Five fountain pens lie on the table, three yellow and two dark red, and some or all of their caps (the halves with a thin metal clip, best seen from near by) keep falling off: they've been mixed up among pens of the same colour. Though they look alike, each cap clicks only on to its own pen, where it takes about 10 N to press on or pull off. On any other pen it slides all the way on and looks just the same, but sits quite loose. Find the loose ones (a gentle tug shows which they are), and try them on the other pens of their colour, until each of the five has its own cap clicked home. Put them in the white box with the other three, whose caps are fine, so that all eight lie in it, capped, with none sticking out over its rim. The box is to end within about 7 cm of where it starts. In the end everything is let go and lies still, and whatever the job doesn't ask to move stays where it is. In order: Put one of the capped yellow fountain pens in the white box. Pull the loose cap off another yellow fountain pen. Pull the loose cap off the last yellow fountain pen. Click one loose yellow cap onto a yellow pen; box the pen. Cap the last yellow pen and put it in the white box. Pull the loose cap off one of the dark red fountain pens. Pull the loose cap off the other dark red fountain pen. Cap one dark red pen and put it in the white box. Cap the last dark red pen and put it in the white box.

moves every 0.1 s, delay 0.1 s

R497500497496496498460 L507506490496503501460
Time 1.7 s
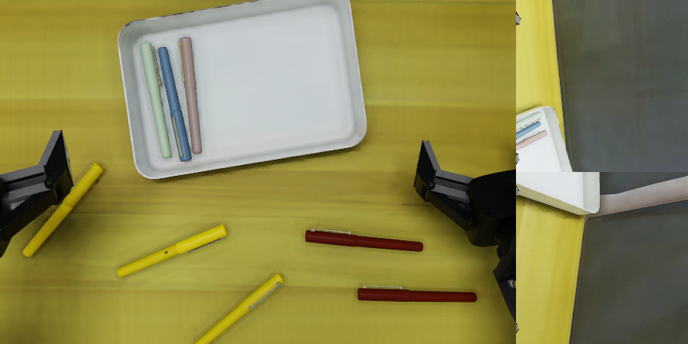C589 R557654268486557581599502515107e570612141 L447626270512560579599500485107e430618156

R493501493492493497460 L513513480491507501460
R490497494492491496460 L518516474489509502460
R489497494492490496460e531502521 L518516473489509503460
R491497495493492496465e529501521 L516512478491508502466
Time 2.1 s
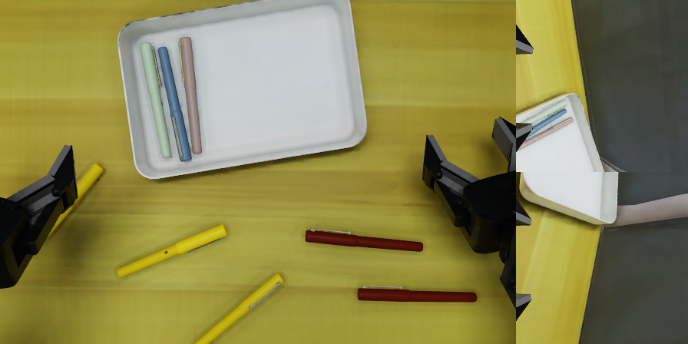C589 R554655265480568570597501526055e577613146 L454632260519570568596500473054e426617157

R493498495493492495477 L511515477490507503478e457488512
R489498494492490495491 L509517475488507505492e456487517
R490497496494491495500 L511516476489508504500e464488517
R491497496494492495500 L514517473488509505500e471490517
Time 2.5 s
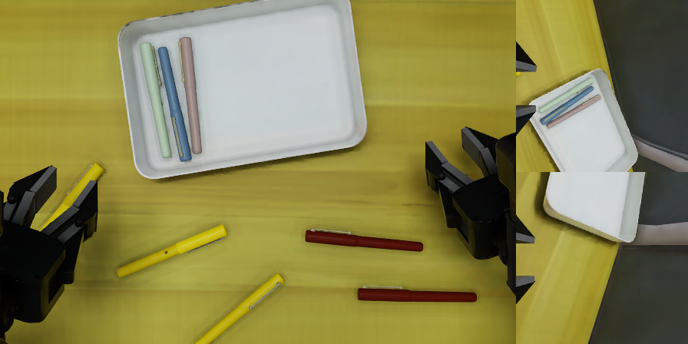C589 R551655262478577560593497537033e585613155 L459638250522580556593500464033e415613161

R489499492492491495500 L516518473489509505500
R490497495494492495500 L515516478491508504500
R490497495494492494500 L516516476491508504500e476488517
R490498493493491494500 L517517474490509505500e469484523
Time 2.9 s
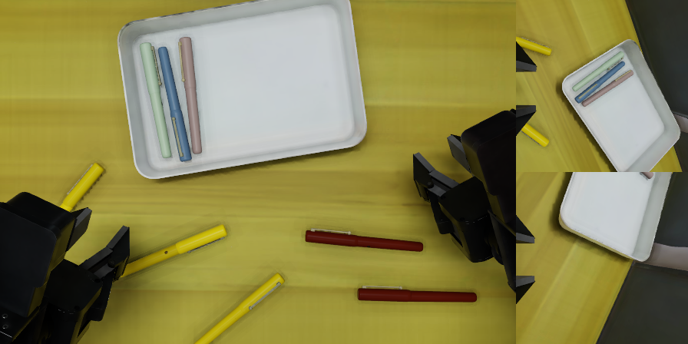C589 R548656258478585548588496548033e591614165 L465644240522588542589500455033e407611168

R492497496494492494500 L514516475491509505500
R498499496493493492500e541476555 L515516476491509505500
R498498495492491490500e535474561 L517517473490509505500e488493529
R498497495492491490500e526476556 L516515476491508505500e488492530
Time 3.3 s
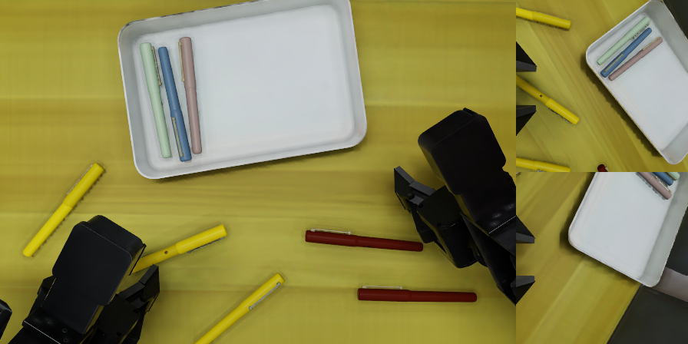C589 R543656256478589541583495556033e599610177 L470650231519594530584500445033e401607175

R498497495492491489500e517478554 L514515476492509506500
R497499495493491489500e507482548 L517517473491510507500
R496501497495493492500 L516515476492508506500e498494536
R494501495495493493500 L515515476492509507500
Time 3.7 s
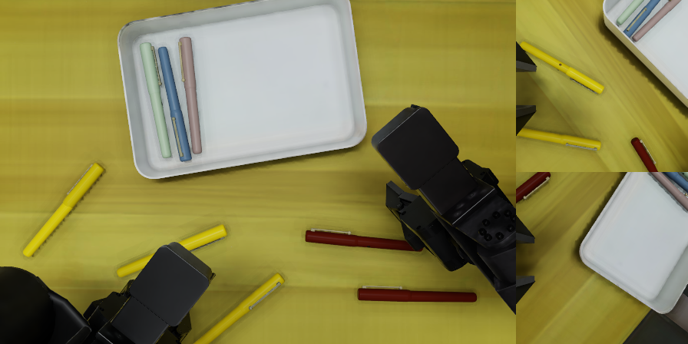C589 R541655253487595528574491566033e605602198 L477656219513598515576500435033e400605190

R494501494495491491500e501482536 L515516474492510508500
R494501495496492492500e503479534 L512514477493509507500
R499500497498490491500 L510513480494508507500
R499500494498487491500 L512514479494508507500
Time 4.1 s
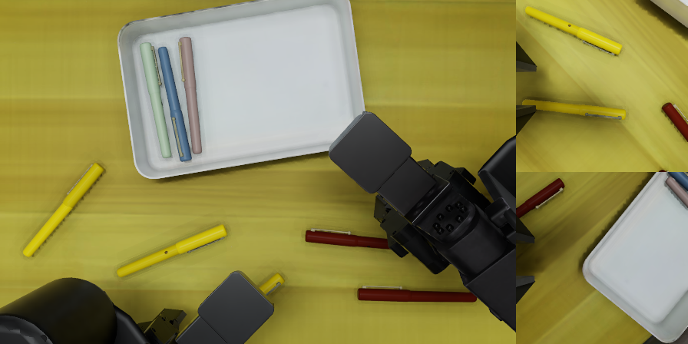C589 R539655250494598521566488574033e605597208 L482662211505600504570499428033e401602205

R500500494499485492500 L507509487497506504500
R503500496501484492500e499482523 L501503497500503502500
R506500497503484494500e507475521 Le500488517
R510497500505483495500 Le500486519
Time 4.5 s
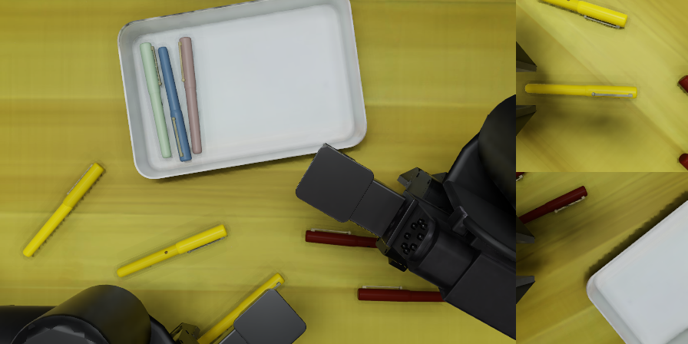C589 R540656248501598520545482587033e605590218 L484664206500600500566500425033e406600215

R511497499505482496500
R511497498505482496500
R511497497506482497500
R511497496506482497500 Le500486517
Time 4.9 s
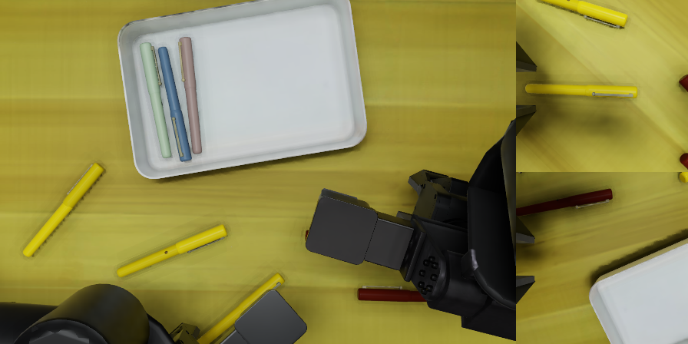C589 R544655248500596528521473594033e610580221 L484664206500600500565501424033e406597219

R511497494505482498500 Le501484520
R510498495505482498500e517461504 L498500502
R512498494505482498500e515458504
R513498496505482498500
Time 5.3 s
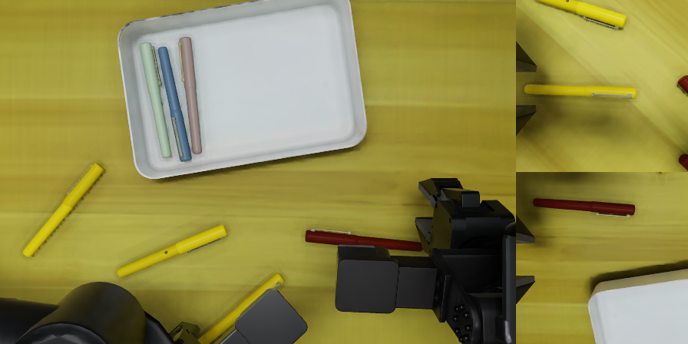C589 R547655247494593535496464593033e616568221 L484664207500600500565501424033e406594223

R514499494505483498500 Le501486516
R513500494505485499500 Le502485518
R510501494502491499500 L499499502
R509500496501492499500 L500500499
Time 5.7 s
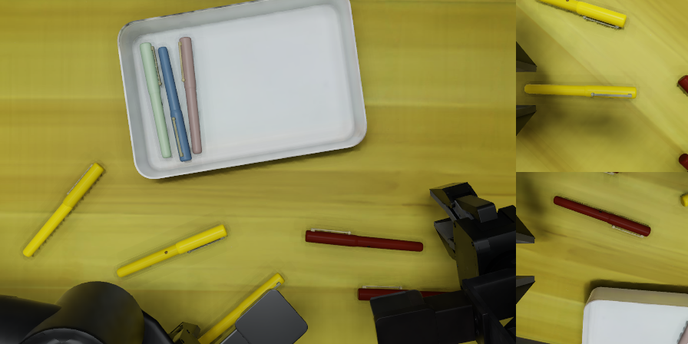C589 R551654246488591540478459588033e620557219 L484664207499600501565501424033e407592226

R506499498503490500500
R509500497503491500500 Le502488513
R507500497501494500500 Le503486515
R507500498501494499500 L498500501
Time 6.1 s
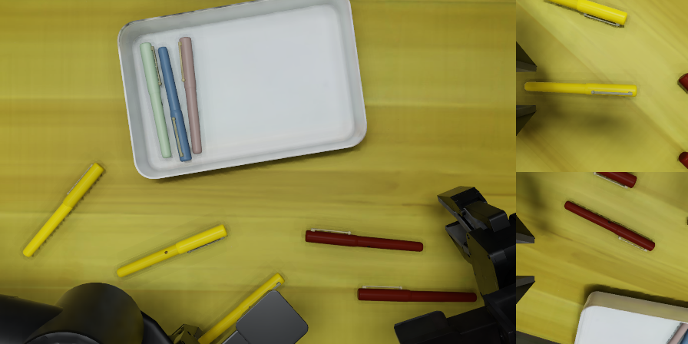C589 R553654245482589541467455583033e622549218 L484664207500600501565501424033e407590228

R507500499503492500500 L499500500
R507501498502494500500
R506501499 Le502491509
Le502492508
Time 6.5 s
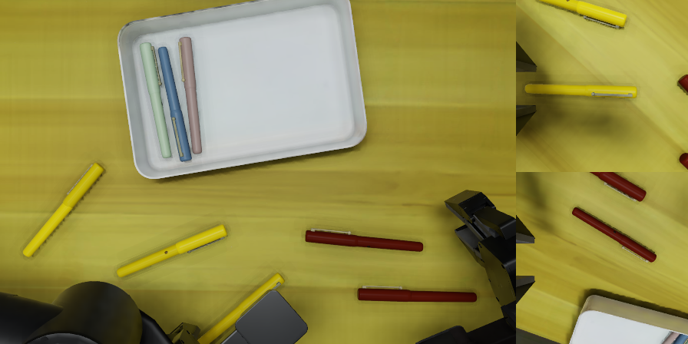C589 R555654244479588542460453579033e623546217 L484664206500600500565500424033e408589229

hold
hold
hold
L501508499499501500500
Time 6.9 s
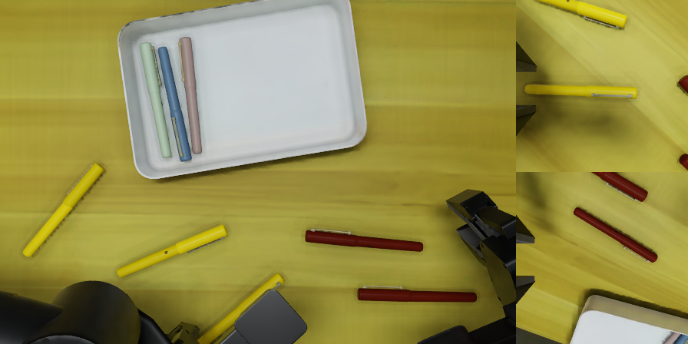C589 R555654244479588542460453579033e623545216 L484664207499600500565501424033e409588231

L500515499500502500500
L499516500500502500500
L499510498
L499508500
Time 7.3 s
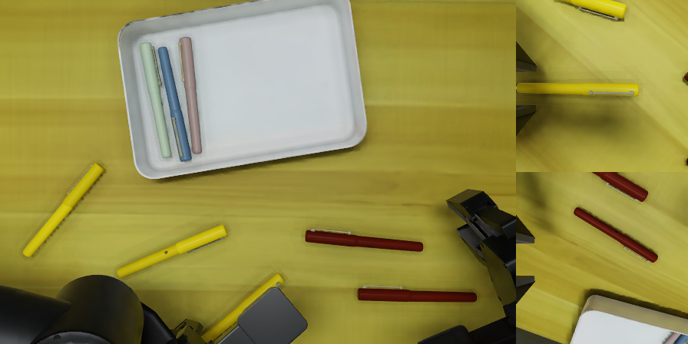C589 R555654244479588542460453579033e623545216 L484669206500600500563500423033e410588231

L499509499e505497506
L499509499e505497506
L499507502
L500507501
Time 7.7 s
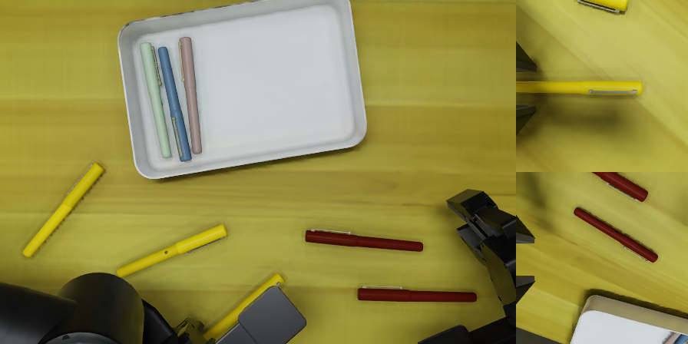C589 R555654244479588542460453579033e623545216 L484672206500600499563500422033e411588232

L500507500
L499507499
L499504500
hold
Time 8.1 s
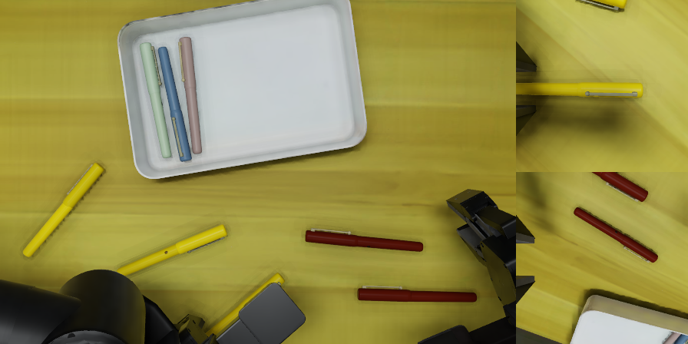C589 R555654244479588542460453579033e623545216 L484674206500600500563500422033e411589232

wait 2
L500502500
L500502500
L500502500
L500502500
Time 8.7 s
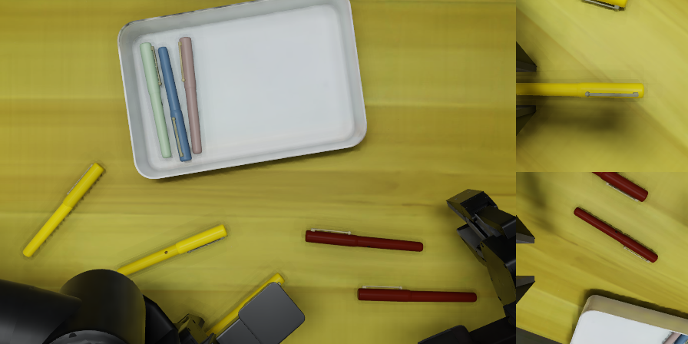C589 R555654244479588542460453579033e623545216 L484675206500600500563500422033e411589232

L500503500
L500503500
L500502499
L500502499
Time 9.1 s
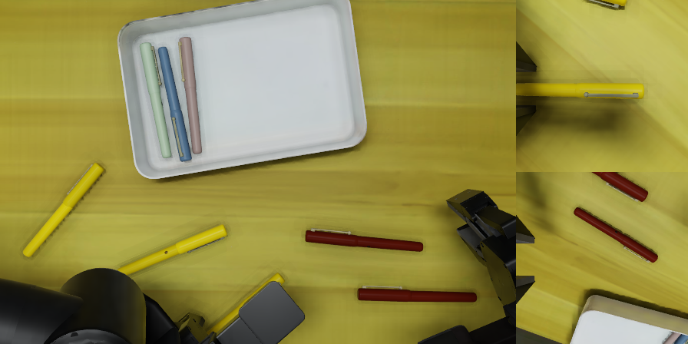C589 R555654244479588542460453579033e623545216 L484676206500600500563500423033e411589232

L500503500e504497505
L500503500e504497505
L499502502
L500502501
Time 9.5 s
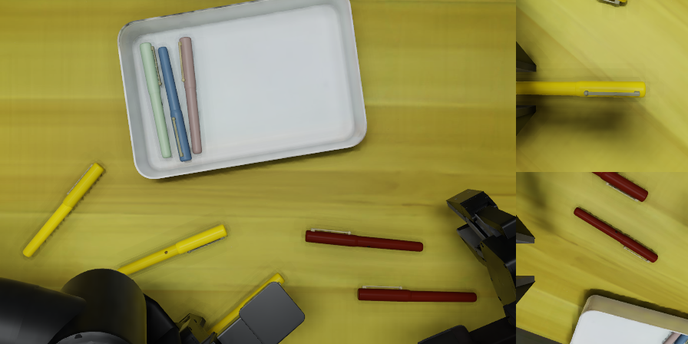C589 R555654244479588542460453579033e623545216 L484676206500600499563500422033e412588233

L500502501
L500503501
L500500500
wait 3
L499500500500500500467
L499499500500501500467
L499498500500500500479
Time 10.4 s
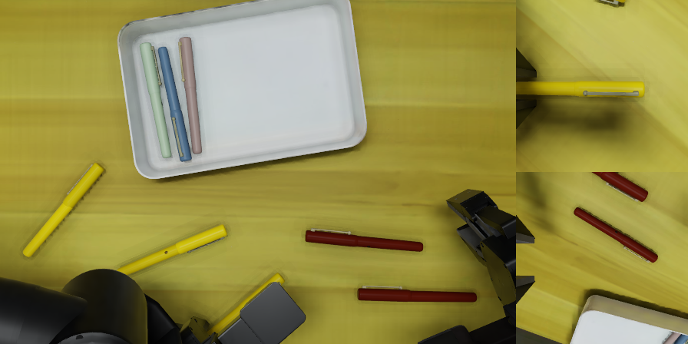C589 R555654244479588542460453579033e623545216 L484676206500600500563500422012e412588233

L499498501500500500490
L499499501500500500490
L499500501500500500490
hold
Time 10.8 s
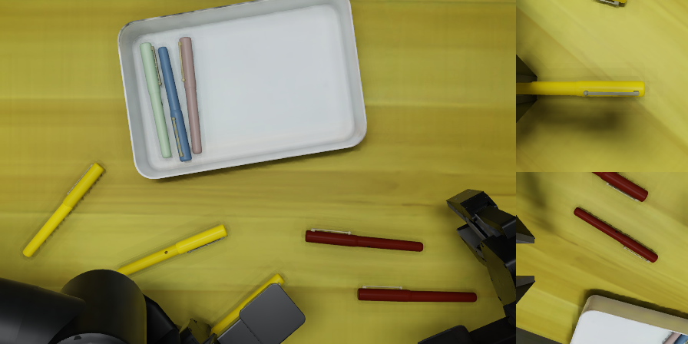C589 R555654244479588542460453579033e623545217 L484676206500600500563500422011e412587233

hold
L499486501
L500473501
R486499500 L504469512498502497490
R473499499 L507471521495504494490
R472498498 L505478523497502495490
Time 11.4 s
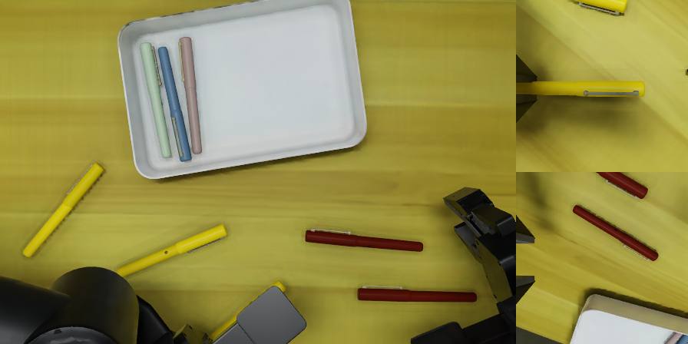C589 R551654245480588542460453579033e621549220 L485665208503600494560493420011e410582235

R471499497 L505488523496502495490
R466499498 L506494522493504495490
R458498497 L506494529494503495490
R473498497 L504496519497502496490
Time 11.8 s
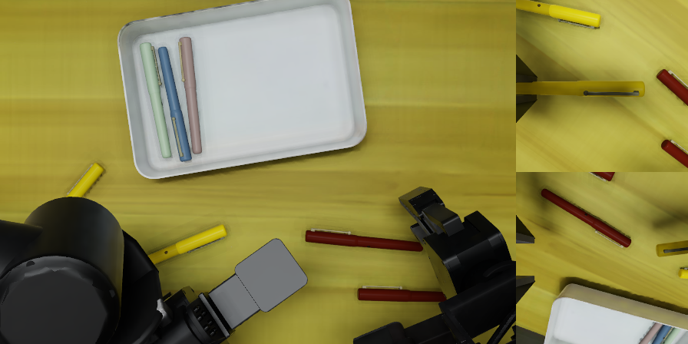C589 R539653245480588542460453579033e613558228 L487661216510598483555481419011e409575239

R475498498 L504497518497502496490
R470499499 L505497519493504495490
R463498499 L507497527494503495490
R475499499 L505498520497502497490
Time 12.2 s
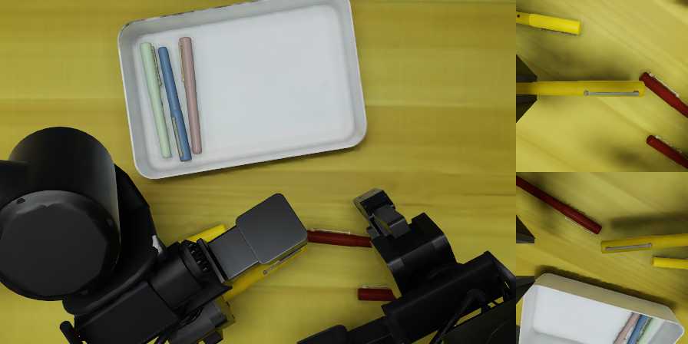C589 R527653245479588542460453579033e605567233 L489660222515595474550470419011e411572241

R481499499 L505498518496502497490
R482500499 L506497518494503496490e508502504
R481500499 L506497522496503496490e508503504
R486500499e484506507 L506498515496502496490
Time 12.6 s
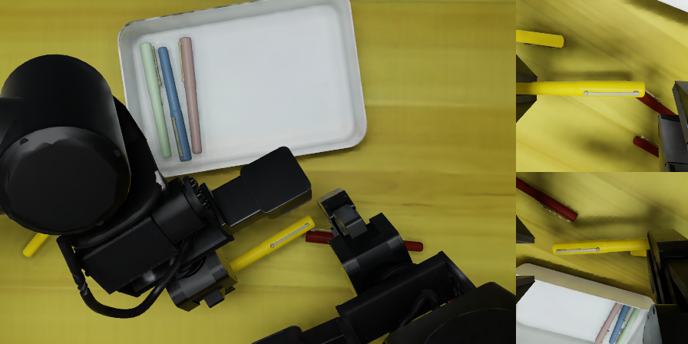C589 R520652245479588542460453579033e598573236 L491660229518592467545462419011e414572243

R492500499e488501506 L504498509497501498490
R496498503 L503499508498501499490
R499499502 L503499508498502498490
L503498509498501498490
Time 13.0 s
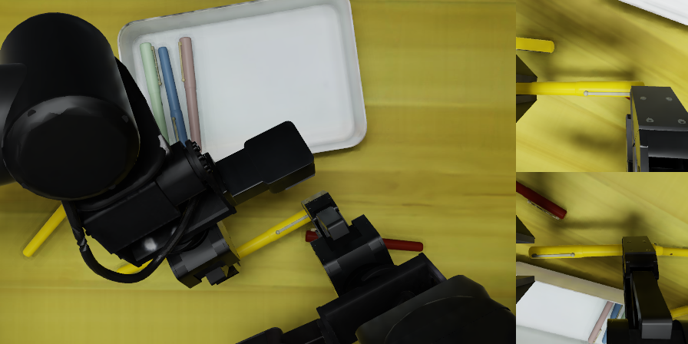C589 R518653245478588542460453579033e594574237 L492659232520591462542458420011e416572244

L503498508498501499490
L503499508498501499490
Re497494504 L503498508498501498490
Re496492505 L502498506
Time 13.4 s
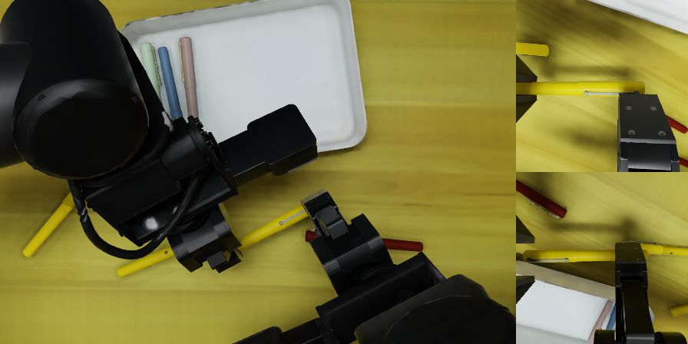C589 R518653244479589541460454579033e594574238 L492659234521588458540453421011e418572244

R499498503 L502499504
L502499502
R501500498 L501499501
hold
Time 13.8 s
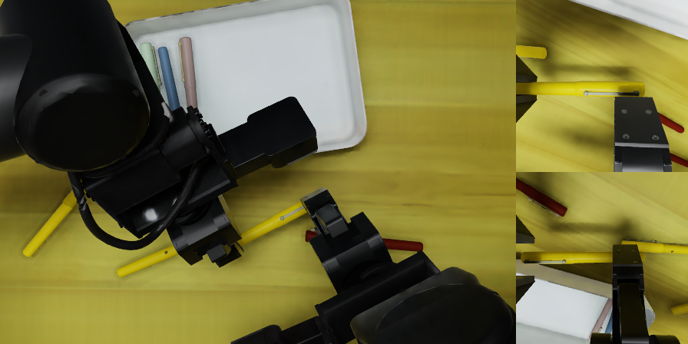C589 R518652245479588542460453579033e593573239 L493659235521588458540453421011e418572245

hold
hold
hold
hold
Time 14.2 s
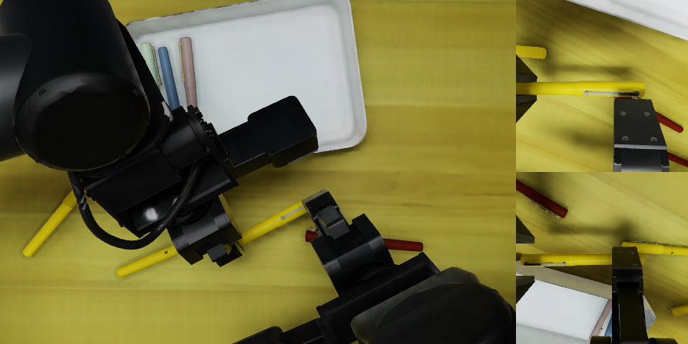C589 R518652245479588542460453579033e593573239 L493659235521588458540453421011e418572245

hold
R495504500
R492506499
R493506499500501499500
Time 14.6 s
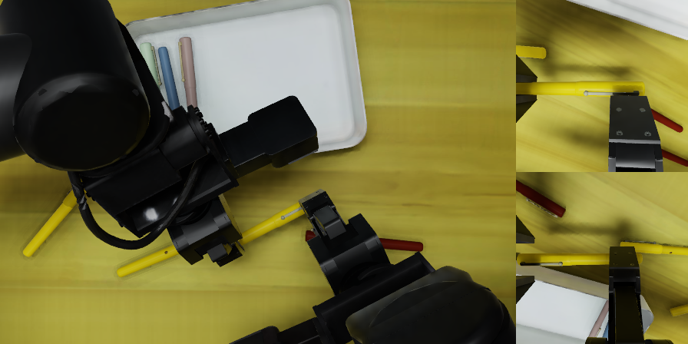C589 R516653245479588542460453579033e592573239 L493659235521588458540453421011e418571245

R495505502
R496506502e492496506
R498505502e493492507
R500504505 Le502494503
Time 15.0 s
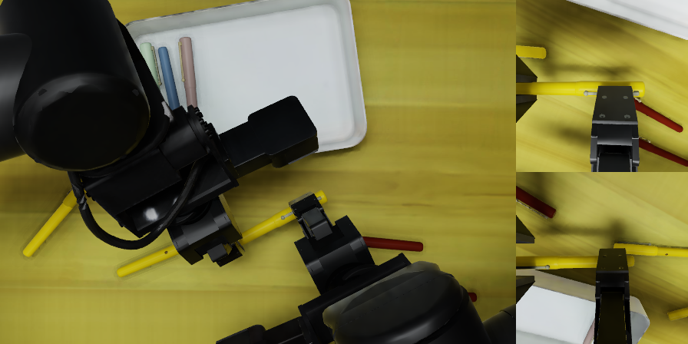C589 R514656245479588542461453579033e589575240 L493659235521588458540453421011e418571245

R500505504 Le502493503
R499504503
R500502502e494491506
Re494489507
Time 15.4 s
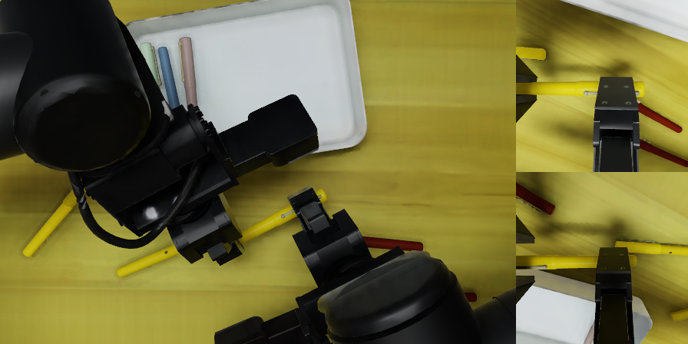C589 R514657245479589541461454579033e587573242 L493659236521588458540453421011e418570245

R500499504501500500467
R500500502501500500467
R500500500500500500479
R501500500500500500488
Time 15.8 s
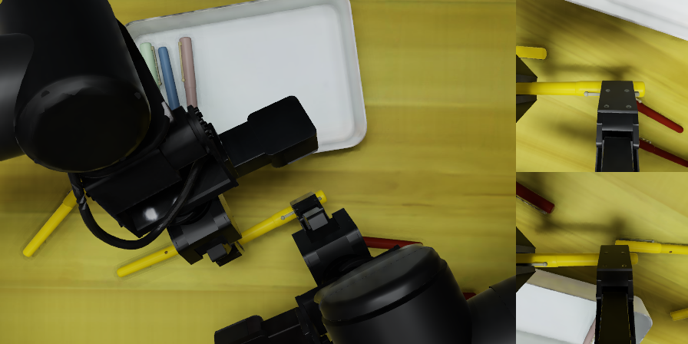C589 R514657246479588542460453579013e586571243 L493659235521588458540453421011e418570245

R500500500500500500488
R500500500500500500488
hold
R501500501 L499500500
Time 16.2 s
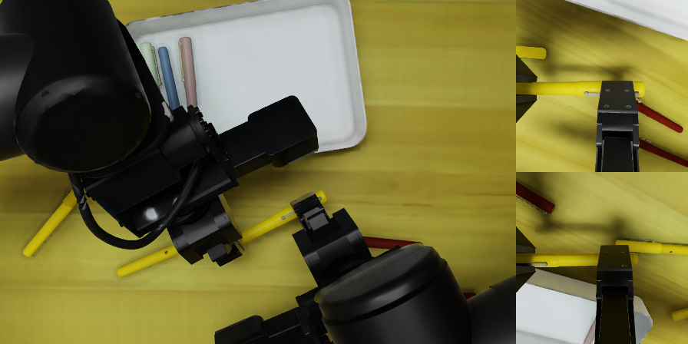C589 R514657246480588542460453579013e586570243 L493659235521588458540453421011e418570245

R502500501
R502500501e495488506 L499500499
R502500501e495489506
R502500503 L498501500
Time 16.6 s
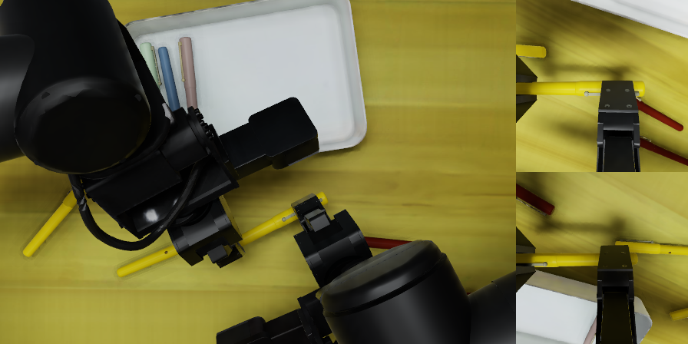C589 R514657246479588542461453579013e586568244 L493659235522588458539453421011e418570245

R501500502 L498501500
R501500502 L498501500
hold
hold
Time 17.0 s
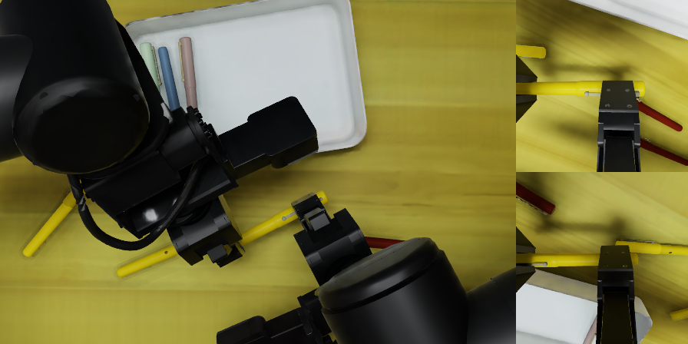C589 R514657246479588542460453579013e585567244 L493659235522588458539453421011e418570245

hold
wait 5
R500500500500500500520 L499500500
R500500500500500500520 L500500500
R500500500500500500516
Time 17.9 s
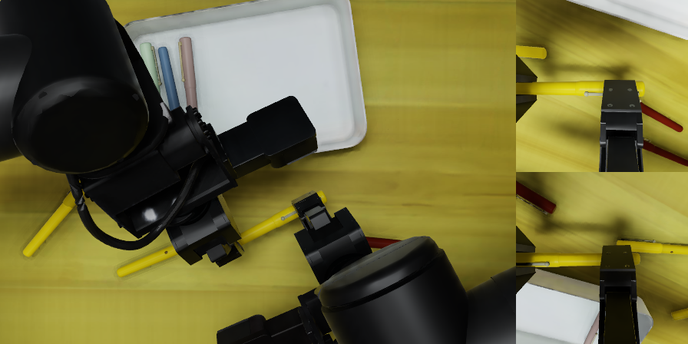C589 R515657247480588543460453579027e585567245 L492659235521588458540453421011e418570245

R499499497500500500505e494489505 L503500502
R507488495e501480505 L503500501
R514478498 L502500500
R509485495500499501500 L502499505502495501490
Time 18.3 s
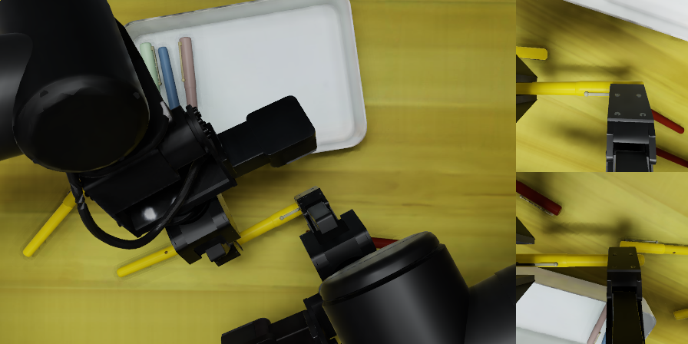C589 R518653246480588543460453579031e585563246 L492659235521588458540453421011e418570245

R500496495 L501499510504490502490
R498501495e493489505 L499500515504485503490
R499501495e492486506 L499499517505482504490
L498500517505482504490
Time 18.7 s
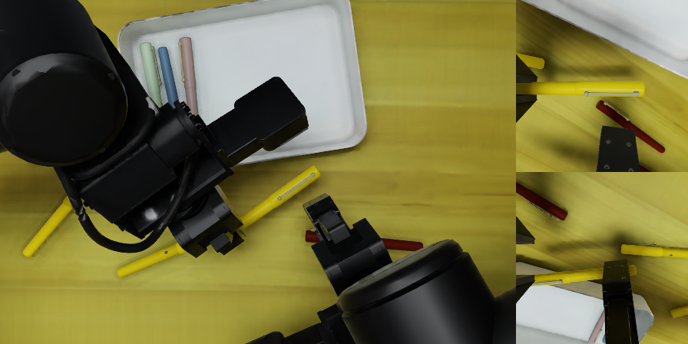C589 R518652244479588542460453578031e586560246 L493658241524592469557461428011e415569244

L497500516505482504490
L497500516504482505490
Re495490503 L498499516504482505490
Re495489503 L499499516504482506490
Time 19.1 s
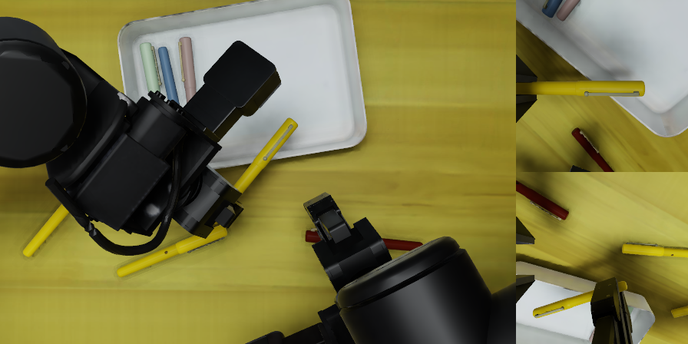C589 R518652244479588542460453579031e585558247 L492658249524596483577470443011e410570241

L498499515503482506490
L498500516503482506490
L498500516502482506490
L499499516502482506490e500510496
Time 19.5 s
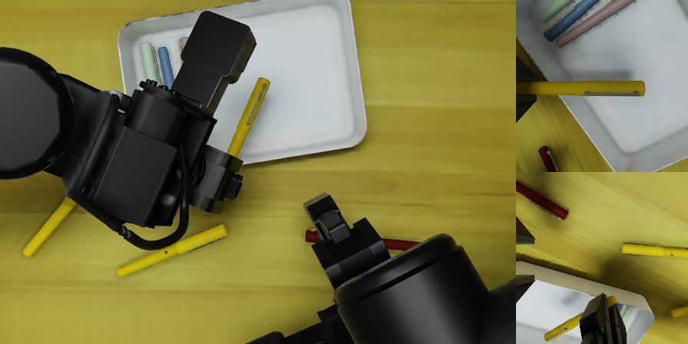C589 R518652244479588542460453578031e584556248 L491658255518598493592481465011e408571240

Re496491502 L500498517502482506490e501511496
Re496490502 L501498516501482506490
R500499502 L501498515501484506490
L502498510501490503490
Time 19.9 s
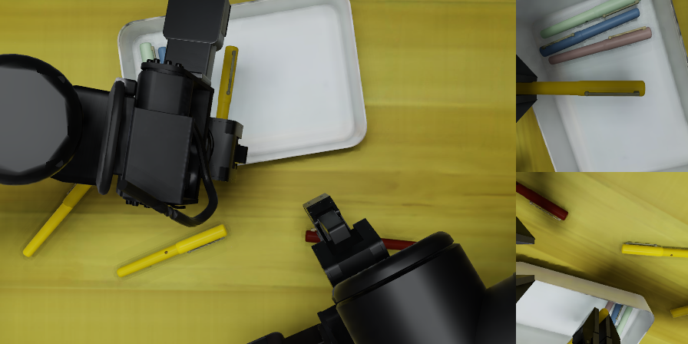C589 R518652244479588542460453578031e583554248 L490658261510600498599490487011e409574239

L501498508500491502490
L501498509500490503490
L502498509500491503490
L502499508500493502490
